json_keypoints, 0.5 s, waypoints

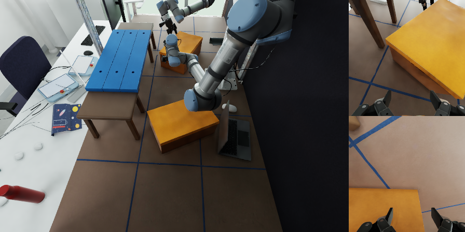R 416 -493 107, -46 22 -86, -42 -91 -1, 87. L 436 -18 159, 4 -46 -89, -97 -22 7, 88. Camera 378 1113 1013, 1 -56 -83, -100 -3 1
{"right": {"points": [470.9, -519.6, 210.3, 438.8, -444.8, 107.2, 393.6, -541.8, 106.4]}, "left": {"points": [431.5, 37.3, 265.6, 384.0, -29.6, 162.9, 488.7, -5.7, 155.3]}}

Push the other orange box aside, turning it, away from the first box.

{"right": {"points": [470.9, -519.7, 210.6, 438.9, -444.8, 107.4, 393.8, -542.0, 106.5]}, "left": {"points": [505.2, 251.6, 261.1, 469.1, 168.9, 165.4, 568.5, 208.7, 154.1]}}
